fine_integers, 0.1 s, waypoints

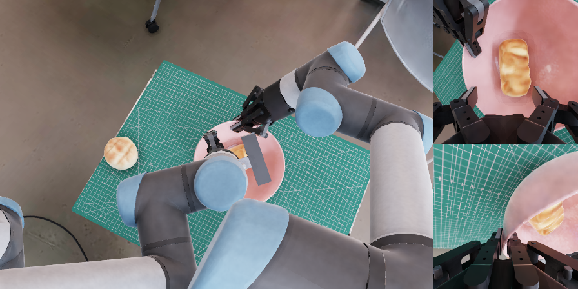R 563 76 90, -41 52 -74, -87 -46 16, 7. L 457 66 120, 36 18 -92, -61 -70 -38, 76. Camera 224 -47 951, 30 16 -94, 47 -88 0
56317,7617,9036,-23000,14775,9909,661,45686,6564,11995,-26130,10225,-3938,7586

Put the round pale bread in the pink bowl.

56308,7529,9119,-22948,14818,9952,33,44076,10071,16058,-25742,11759,-2630,7692
